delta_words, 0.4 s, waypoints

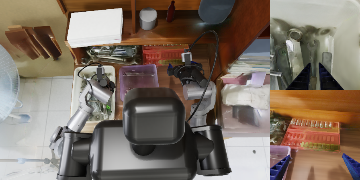R 220 1016 487, -14 60 79, 99 0 17, 103. L -188 1188 427, -2 88 47, 99 -4 10, 19. Camera 1210, -1 95 32, 100 1 0

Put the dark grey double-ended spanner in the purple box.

L left 2 down 8 near 2 tipaway 0 open 1
